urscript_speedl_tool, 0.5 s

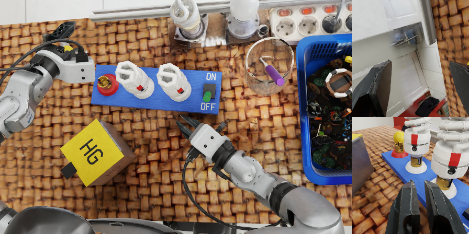R -127 757 109, -76 18 63, 64 1 77, 9. L -352 695 286, 19 61 77, -26 79 -56, 61. Camera 853, -18 97 15, 98 18 0

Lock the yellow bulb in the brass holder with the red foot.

speedl(in_tool([0.000, 0.000, 0.000, 0.00, 0.00, 0.00]), a=5) # right
rq_move(228) # right
speedl(in_tool([-0.034, 0.025, 0.018, 0.11, -0.09, -0.49]), a=5) # left
rq_move(56) # left
